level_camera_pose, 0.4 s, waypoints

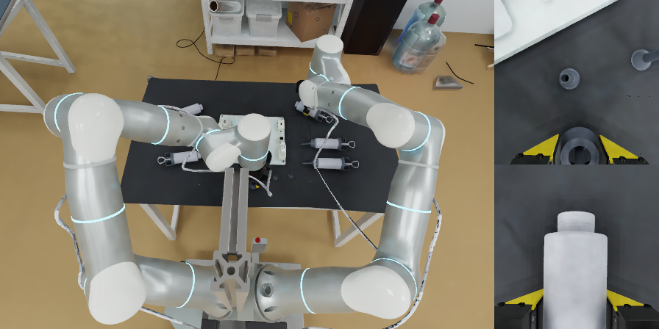R 318 1014 876, 0 100 0, 54 0 84, 43. L 52 1006 488, 0 100 0, 85 0 -53, 32. Camera 1034, 2 87 49, 100 -3 0
R579753469500600500554500584043 L513751372500600500585500447032

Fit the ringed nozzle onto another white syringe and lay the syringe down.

R579754469500600501554500584028 L513754372500600500585500448020
